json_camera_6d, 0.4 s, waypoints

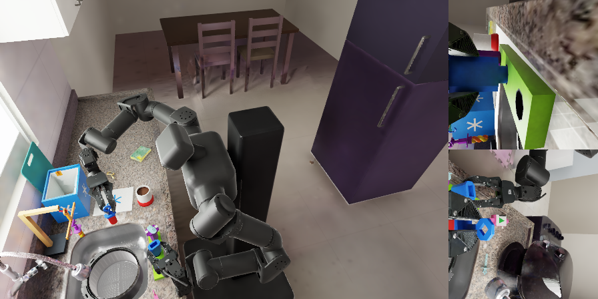R -451 241 1047, 49 83 -27, -84 37 -40, 14. L -292 421 1142, -60 -19 78, -76 44 -47, 48. Camera 1164, 0 -73 -69
{"right": {"position": [-0.451, 0.241, 1.047], "rotation": [0.228, -0.420, -0.878, -0.839, 0.372, -0.396], "gripper": 0.014}, "left": {"position": [-0.292, 0.421, 1.142], "rotation": [0.252, 0.876, 0.412, -0.762, 0.442, -0.474], "gripper": 0.048}}

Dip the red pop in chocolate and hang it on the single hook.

{"right": {"position": [-0.451, 0.241, 1.048], "rotation": [0.229, -0.419, -0.878, -0.839, 0.372, -0.396], "gripper": 0.000}, "left": {"position": [-0.292, 0.427, 1.147], "rotation": [0.255, 0.876, 0.410, -0.762, 0.443, -0.472], "gripper": 0.003}}
